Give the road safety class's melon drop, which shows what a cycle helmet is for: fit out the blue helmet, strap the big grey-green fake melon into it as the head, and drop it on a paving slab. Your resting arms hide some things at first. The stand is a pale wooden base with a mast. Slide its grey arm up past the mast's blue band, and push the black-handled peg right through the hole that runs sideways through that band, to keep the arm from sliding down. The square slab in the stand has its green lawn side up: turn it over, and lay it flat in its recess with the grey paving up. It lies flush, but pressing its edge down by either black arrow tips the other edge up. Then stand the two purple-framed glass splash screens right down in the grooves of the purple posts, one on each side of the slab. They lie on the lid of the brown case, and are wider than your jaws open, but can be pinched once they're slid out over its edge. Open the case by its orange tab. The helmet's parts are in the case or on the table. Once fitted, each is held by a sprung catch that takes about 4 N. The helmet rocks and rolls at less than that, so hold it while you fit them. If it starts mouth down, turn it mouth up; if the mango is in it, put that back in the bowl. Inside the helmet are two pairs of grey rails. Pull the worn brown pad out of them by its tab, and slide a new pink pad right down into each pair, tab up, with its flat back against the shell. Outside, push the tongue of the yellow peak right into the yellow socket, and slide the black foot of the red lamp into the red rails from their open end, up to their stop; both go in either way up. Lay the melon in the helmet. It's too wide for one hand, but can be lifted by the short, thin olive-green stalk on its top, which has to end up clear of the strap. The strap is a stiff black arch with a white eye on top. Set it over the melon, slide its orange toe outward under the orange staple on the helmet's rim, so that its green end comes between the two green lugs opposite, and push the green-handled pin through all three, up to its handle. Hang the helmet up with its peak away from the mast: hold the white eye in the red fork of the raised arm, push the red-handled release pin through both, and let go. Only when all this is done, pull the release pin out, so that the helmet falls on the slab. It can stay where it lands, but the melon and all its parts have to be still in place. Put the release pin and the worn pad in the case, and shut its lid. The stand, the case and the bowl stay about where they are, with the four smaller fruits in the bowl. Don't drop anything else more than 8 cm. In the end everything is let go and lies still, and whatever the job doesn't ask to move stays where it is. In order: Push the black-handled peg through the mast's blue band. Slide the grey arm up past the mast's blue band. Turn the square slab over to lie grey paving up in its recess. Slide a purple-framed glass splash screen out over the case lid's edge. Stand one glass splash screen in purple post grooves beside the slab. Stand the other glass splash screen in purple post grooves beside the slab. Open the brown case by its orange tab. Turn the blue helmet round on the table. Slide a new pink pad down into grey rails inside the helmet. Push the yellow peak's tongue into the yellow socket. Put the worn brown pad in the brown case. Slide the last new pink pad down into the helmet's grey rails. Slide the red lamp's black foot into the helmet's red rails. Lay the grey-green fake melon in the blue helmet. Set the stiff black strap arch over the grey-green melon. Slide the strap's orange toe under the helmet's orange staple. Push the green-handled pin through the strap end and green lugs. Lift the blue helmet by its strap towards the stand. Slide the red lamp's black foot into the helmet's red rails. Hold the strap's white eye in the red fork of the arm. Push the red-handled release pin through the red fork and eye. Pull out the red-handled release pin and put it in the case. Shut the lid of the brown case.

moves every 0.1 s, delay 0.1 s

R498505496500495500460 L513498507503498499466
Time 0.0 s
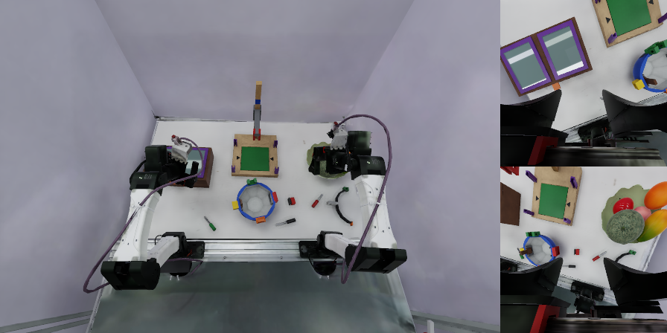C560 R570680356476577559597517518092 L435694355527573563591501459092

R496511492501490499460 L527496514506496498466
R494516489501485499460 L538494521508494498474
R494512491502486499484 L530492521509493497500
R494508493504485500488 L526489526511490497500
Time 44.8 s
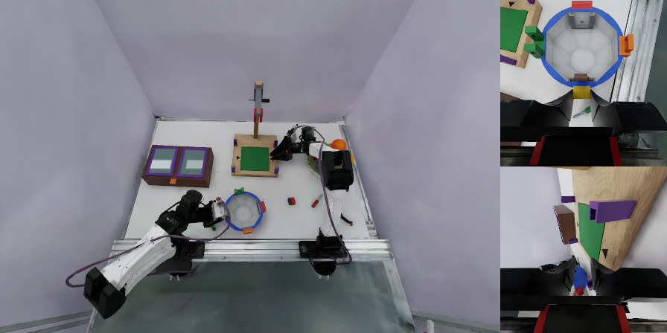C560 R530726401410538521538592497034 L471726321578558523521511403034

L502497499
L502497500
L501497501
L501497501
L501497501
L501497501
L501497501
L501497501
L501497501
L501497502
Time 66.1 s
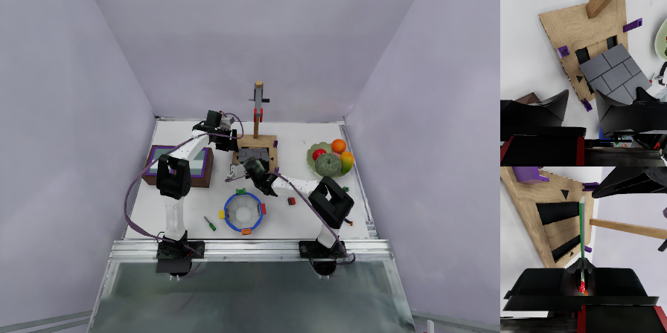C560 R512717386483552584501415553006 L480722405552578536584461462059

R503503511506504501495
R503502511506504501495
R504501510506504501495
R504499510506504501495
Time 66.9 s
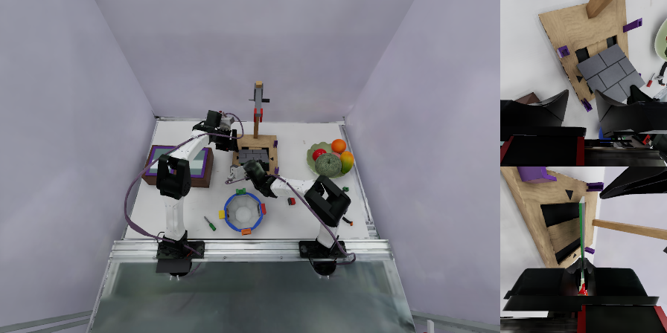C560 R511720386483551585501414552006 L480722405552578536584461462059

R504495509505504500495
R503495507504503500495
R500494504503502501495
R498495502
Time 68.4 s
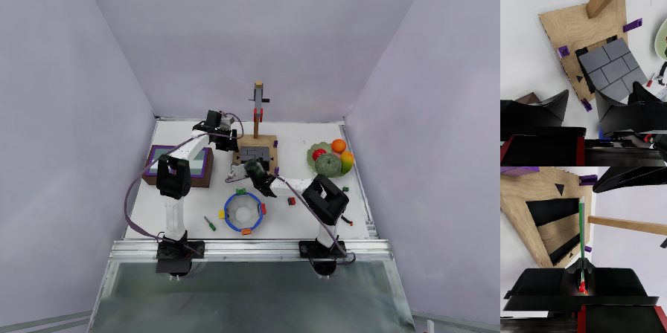C560 R513719389487546588503412547006 L480722405552578536584461462059

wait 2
R500502499
R500502499
R500502499
R501505500500501497495
R503508502500502495495
R504510503500502495495
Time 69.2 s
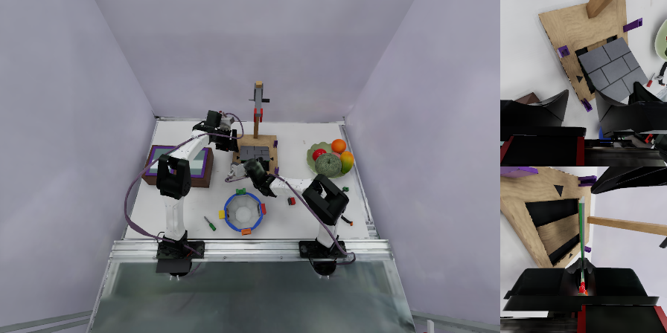C560 R512720389487547587503412547006 L480722405552578536584461462059

R505511504500503494495
R506510502501503495495
R506508501501503496495
R504505501501502497495
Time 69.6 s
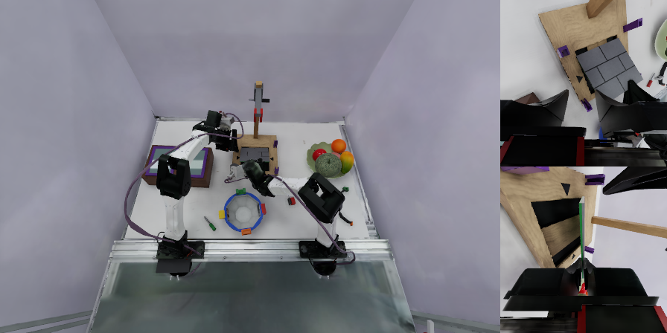C560 R513723390488548587501413549006 L480722405552578536584461462059

R502504501501502497495
R498503502501502498495
R495502503502501499495
R498503502501501501495
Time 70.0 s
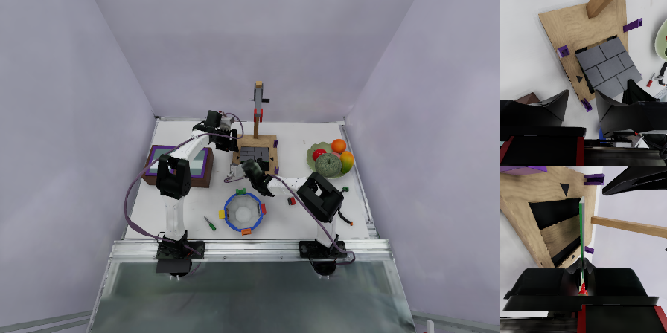C560 R512723391489547587501412548006 L480722405552578536584461462059

R501504501501501502495
R504506499
R506508499
R505509499
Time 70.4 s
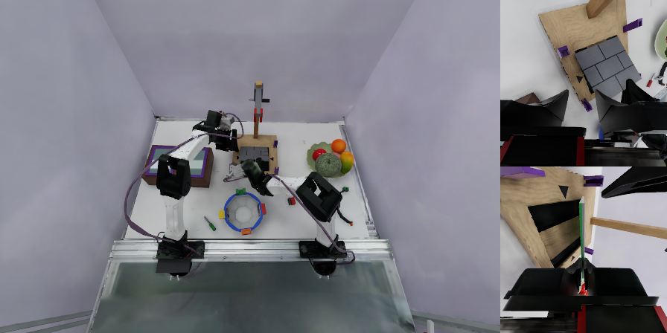C560 R512723391489547588502412547006 L480722405552578536584461462059

R506510499
R507509500
R508509502
R510509503
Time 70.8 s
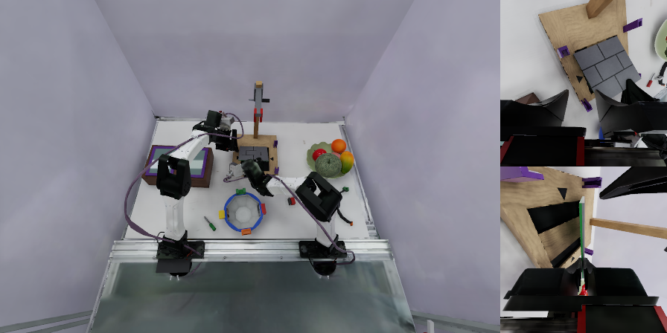C560 R511723391488546588503412547006 L480722405552578536584461462059

R509509502
R508509501
R506509499
R506509499
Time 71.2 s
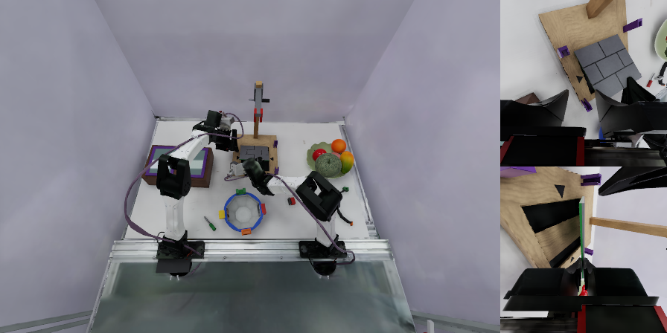C560 R512723392488546588504412547006 L480722405552578536584461462059

R506508499
R506508499
R506508499
R504505499
R503504499
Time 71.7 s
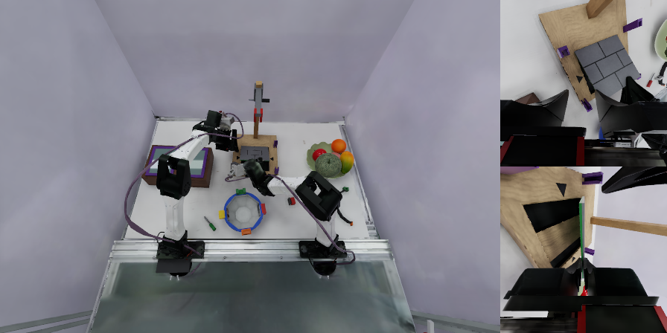C560 R513724392488546588504412546006 L480722405552578536584461462059

R502503499
R502503499
R502503499
R502503499
R502503499
R502503499
R502503499499500499515
R502503499498500499515
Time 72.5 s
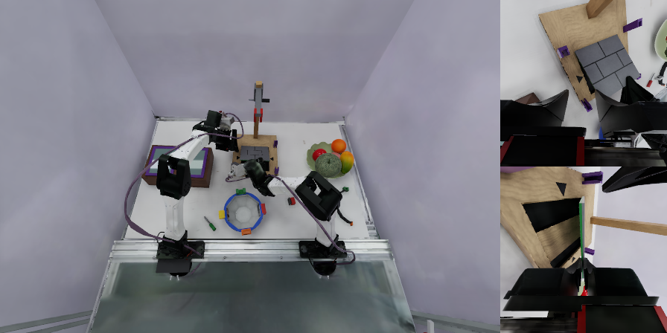C560 R513724392488545588504411546006 L480722405552578536584461462059

R502503499499500499514
R500502499
R500506498
R499511497
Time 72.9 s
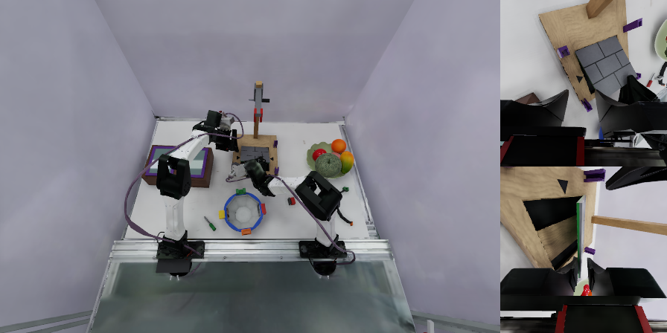C560 R514725392489546588503412547020 L480722405552578536584461462059

R499514497
R497514497
R496511498502500503500
R494508499503500504500
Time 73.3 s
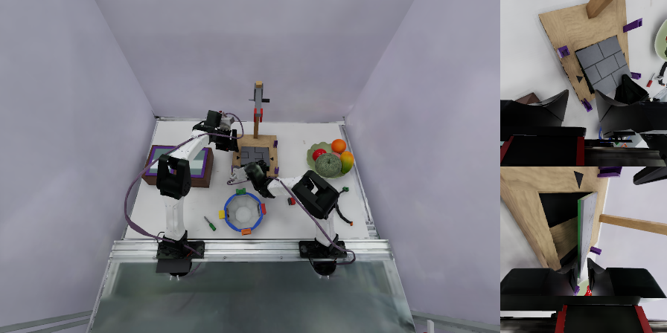C560 R515732391490549586500413550020 L480722405552578536584461462059

R493507499503500504500
R492507499503500504500
R492502496503500504500
R493497493503501505500
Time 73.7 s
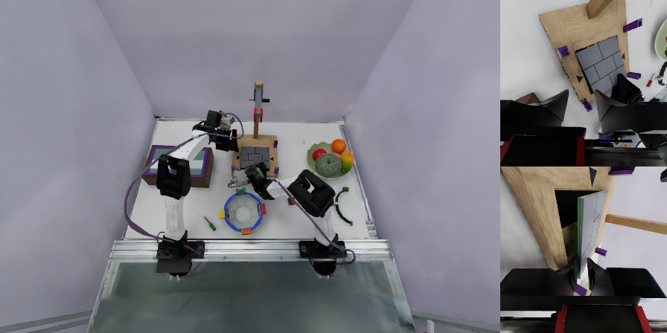C560 R516737390491550586500414550020 L480722405552578536584461462059

R492493490504501505500
R491491488504501505500
R490489487504501506500
R491488486503501506500
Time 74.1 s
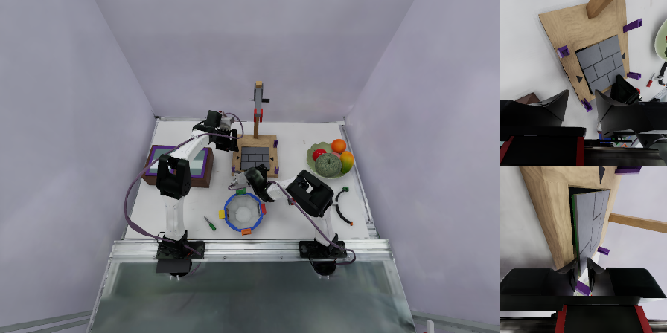C560 R516738388491550586499413550020 L480722405552578536584461462059

R491488485502500506500
R491488483502500505500
R491475482501500505500
R492462483501500505500
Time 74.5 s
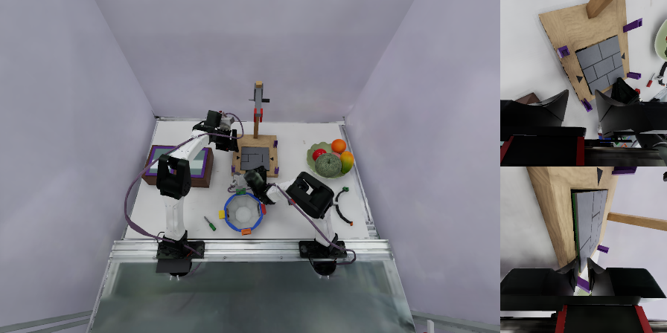C560 R516737386491548587500412548020 L480722405552578536584461462059

R493464486501500505500
R494469491502500505500
R496483494501501504500
R497494494
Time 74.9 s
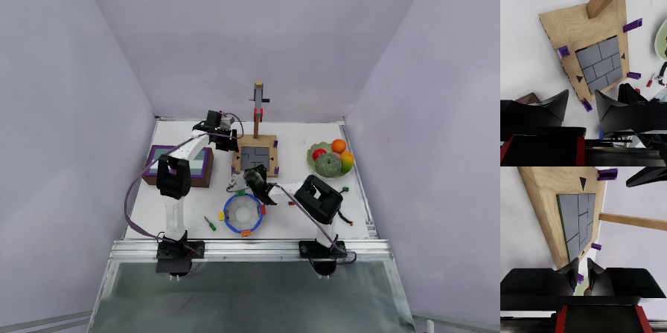C560 R514729383489547588502412547020 L480722405552578536584461462059

R496495494
R496494495500501503500
R495493496500500503500
R495492498501500503500
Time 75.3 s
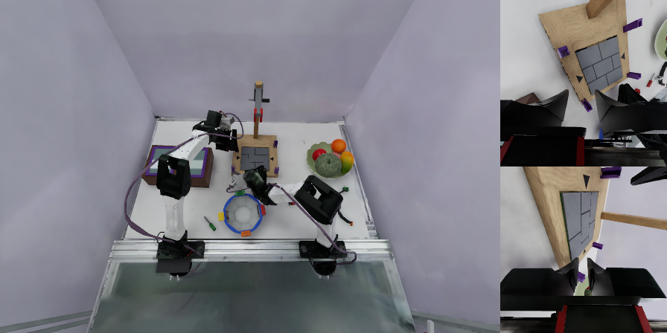C560 R515730382490548587502412548020 L480722405552578536584461462059

R497493499
R498494501
R499496502
R499497502
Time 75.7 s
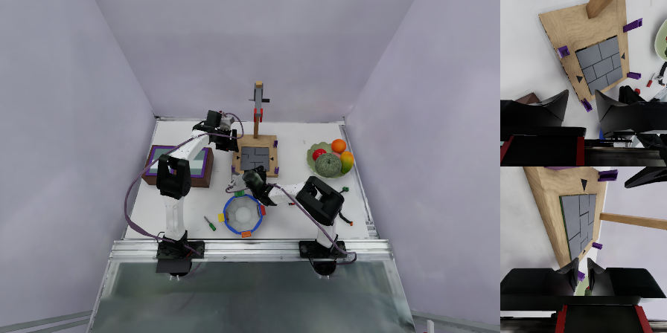C560 R514729381489548587503412548020 L480722405552578536584461462059

R499498502
R499498502
R499486502500503503480
R499475502498505506480
R498474502496510510487
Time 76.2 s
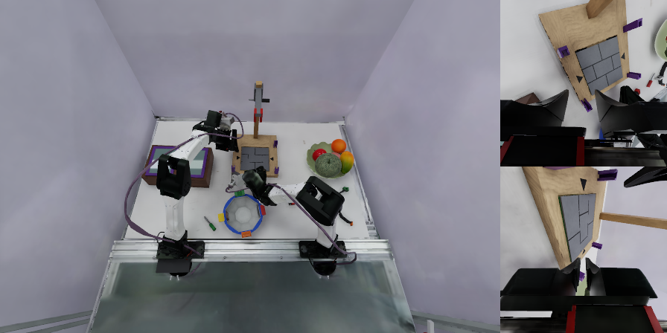C560 R514728381490548587504413548007 L480722405552578536584461462059

R498478502495514514500
R500493500492517514500
R504506498489518513500
R505512496488519513500
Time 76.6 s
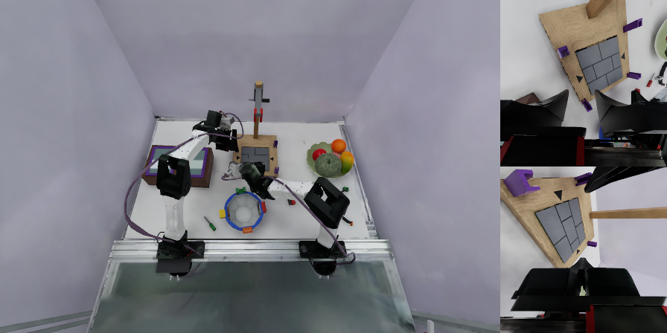C560 R511717383492547588523415548000 L480722405552578536584461462059

R505515497488519514500
R506519497487520514500
R506522497486520514500
R506523497486520514500
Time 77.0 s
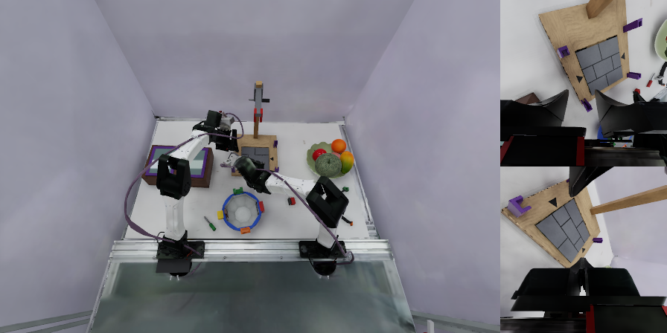C560 R509715383497553585546425548000 L480722405552578536584461462059

R507522498486521514500
R507522499486521514500
R506523498486520515500
R505525497485520515500
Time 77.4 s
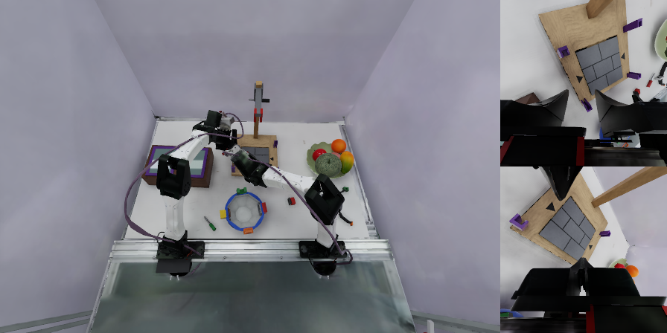C560 R508715384503560580569441542000 L480722405552578536584461462059

R505526496485519515500
R503526497485519516500
R503527497485519516500
R503528496485519516500
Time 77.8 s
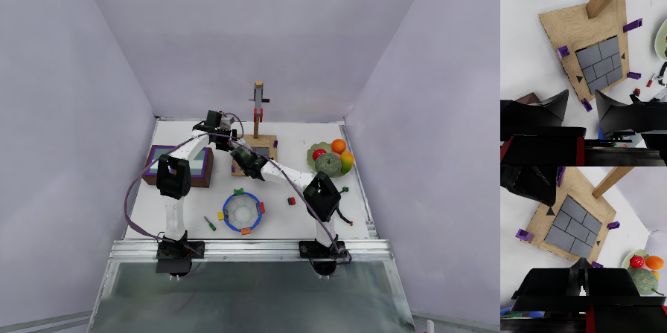C560 R508716384505567574583456534000 L480722405552578536584461462059

R502529497485520516500
R502531496485519516500
R501533496485519516500
R501537496486518515500
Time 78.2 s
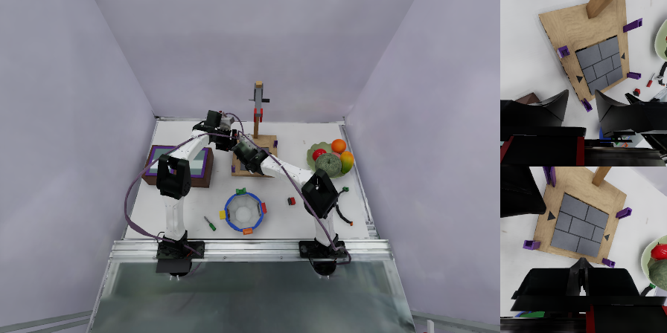C560 R507719384505574567594474521000 L480722405552578536584461462059

R501538497487517514500
R500536497488514512500
R501533497489512510500
R501530497491510508500
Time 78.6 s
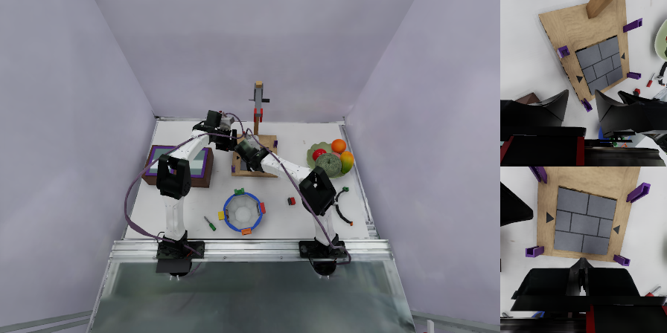C560 R506725384503580560599491506000 L480722405552578536584461462059

R502530497491508506500
R502530497492507505500
R503532498492506504500
R504532498492506504500
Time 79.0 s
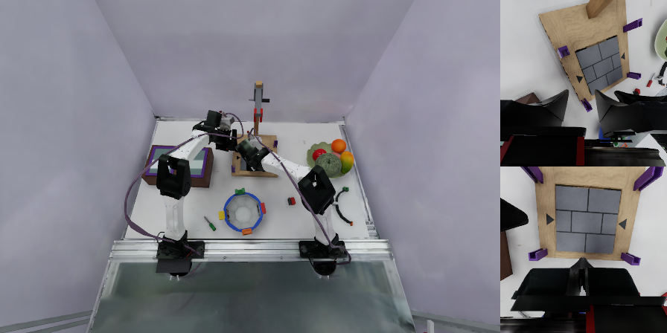C560 R505727384501582558600499499000 L480722405552578536584461462059

R505530498493505502500
R506528497493503501500
R506526496494502499500
R507525496494500498500
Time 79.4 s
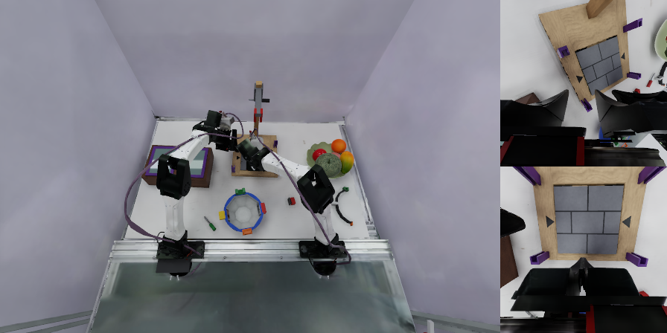C560 R505729385500582557600503495000 L480722405552578536584461462059

R507525496494500498500
R507525496494500497500
R507522496494500497500
R505514497496500498500
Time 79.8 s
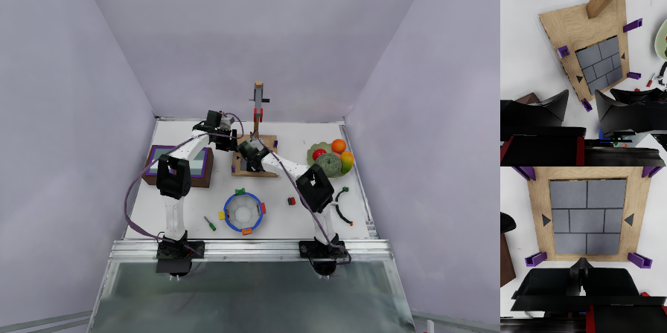C560 R506734384502584554600502494000 L480722405552578536584461462059

R503505498
R501498499
R500496500
R500496500
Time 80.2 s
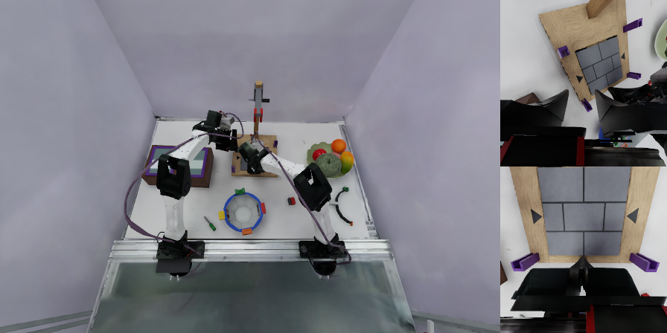C560 R506736384502586552600501494000 L480722405552578536584461462059

R500496500
R500496500
R500496500
R500496500
R500496500
R500496500
R500497500
R500496500
R500497500
R500497500
R500497500
R500497500
R500497500
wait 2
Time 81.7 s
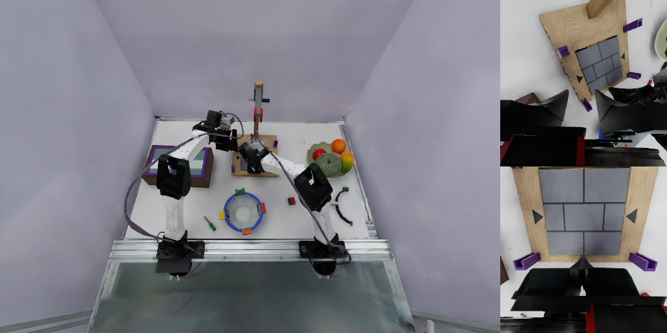C560 R506735384502585552600501494000 L480722405552578536584461462059

hold
R500502500
R500504501
R500505501
R500506501
R500508501
R500509501
R499510501
R498510502
R498511502
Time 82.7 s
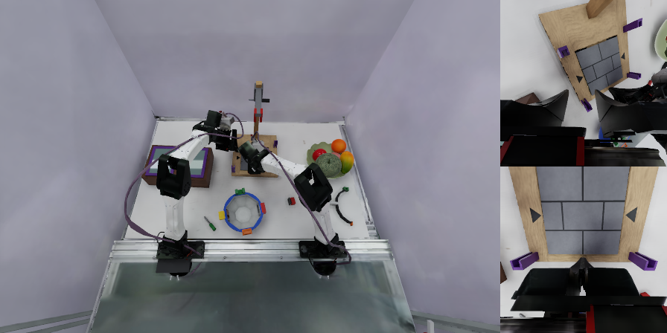C560 R507735383502586552600501494000 L480722405552578536584461462059

R498512502
R498512502
R498510502
R498510502
